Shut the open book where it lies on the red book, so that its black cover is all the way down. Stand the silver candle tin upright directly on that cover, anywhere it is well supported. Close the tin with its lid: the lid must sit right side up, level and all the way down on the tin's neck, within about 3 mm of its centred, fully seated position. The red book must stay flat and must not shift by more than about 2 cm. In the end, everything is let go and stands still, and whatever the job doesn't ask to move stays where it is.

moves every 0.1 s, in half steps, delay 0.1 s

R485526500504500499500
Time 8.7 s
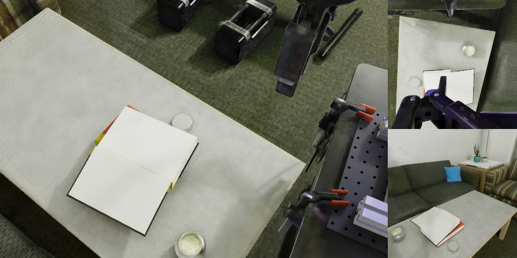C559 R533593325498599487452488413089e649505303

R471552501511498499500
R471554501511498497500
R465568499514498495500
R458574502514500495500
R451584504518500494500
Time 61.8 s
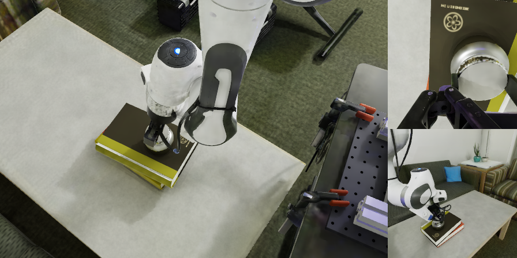C559 R476715374481598507462500407063e537557351

R501510498
R501510498
R503510497
R503508497
R503508497500500500525
R503508497500500500525
R503508497500500500525
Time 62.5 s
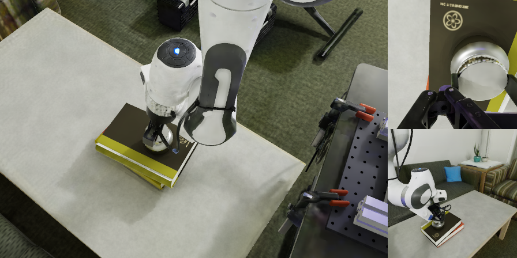C559 R476715374481598507462500408067e537557351

R502506499500500500518
R498496501502500501509
R495490503
R496488501
R498490499
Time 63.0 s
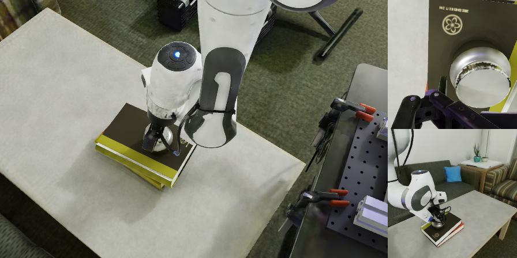C559 R476717373482598507462500408088e537559352

R500490500
R501492502
R503492503
R505492503
R505468503
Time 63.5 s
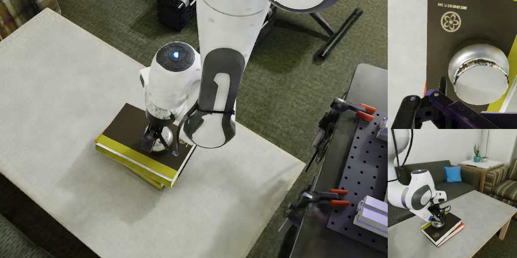C559 R475716373481598508462500407088e537558351

R508444502
R515416498
R525396492
R544388482
R558386476
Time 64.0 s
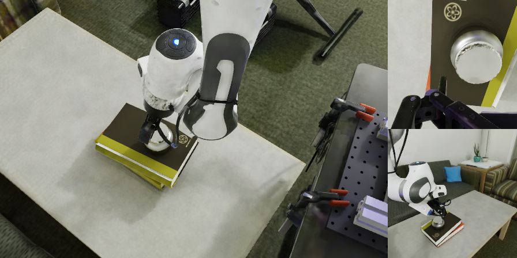C559 R475706374479597509462500408088e539550350

R553418479
R543448484
R530476489
R520494495
R513502497
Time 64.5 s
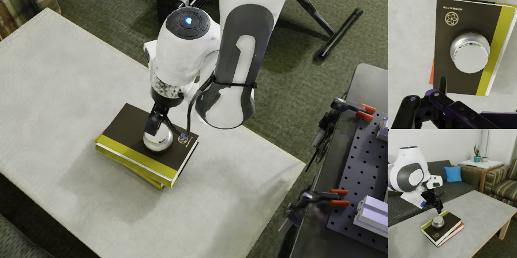C559 R480693371480598508462500408088e544537348

R509502498
R506502500
hold
hold
hold
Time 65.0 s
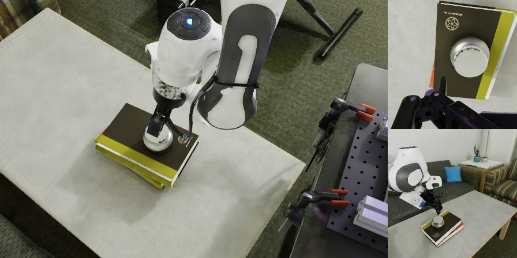C559 R482693371481598508462500407088e544536347

hold
hold
hold
hold
hold
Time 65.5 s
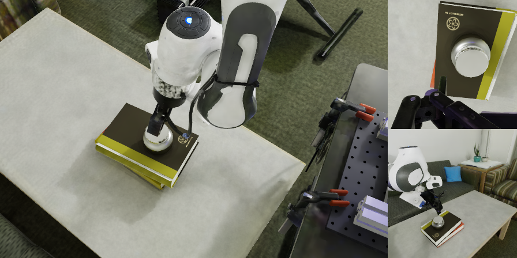C559 R482693371482598508462501407088e544536348

hold
hold
hold
hold
hold
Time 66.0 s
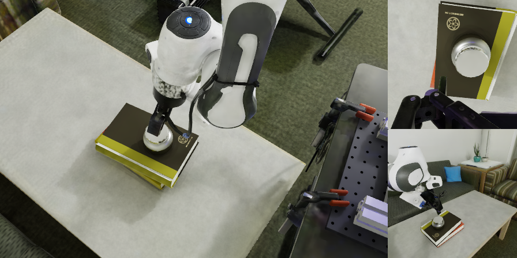C559 R482693371482598508462501408088e544536348

hold
hold
hold
hold
hold
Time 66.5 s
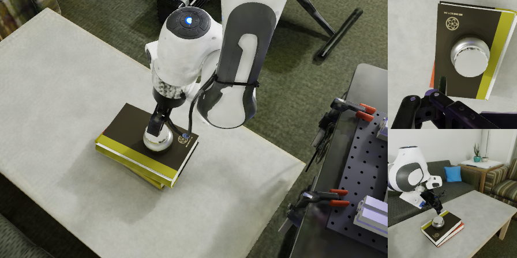C559 R482693371481598508462500407088e544536348

done
